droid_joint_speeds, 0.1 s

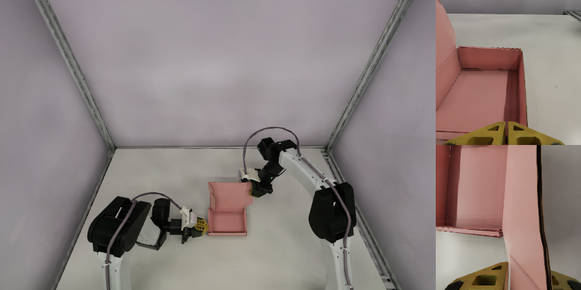R joints 17 128 116 -77 -27 -74, 396 -101 117, -13 45 -88, 99 5 -12, 5. L joints -13 118 33 52 72 31, 287 75 52, 4 -99 -17, -100 -4 1, 0. Camera -73 42 861, 70 -2 -71, -1 -100 1

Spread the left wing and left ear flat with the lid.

[0.00, 0.02, 0.02, 0.00, 0.01, -0.02, 1.00, 0.00, 0.00, 0.00, 0.00, 0.00, 0.00, 1.00]
